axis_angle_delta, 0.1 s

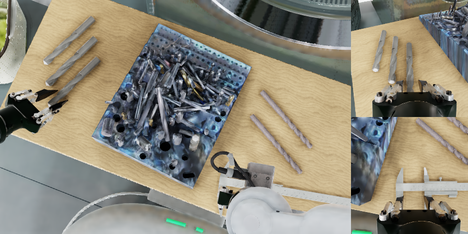R 286 -73 263, 17 4 -98, 18 -98 -1, 43. L 352 361 262, 65 -28 -71, -40 -92 0, 31. Camera 202 34 1221, 20 7 -98, 34 -94 0

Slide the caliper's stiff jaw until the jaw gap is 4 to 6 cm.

right gripper: 3.5
left position: 0.0 0.0 0.0; rotation: -0.45 -0.88 0.12 0.1
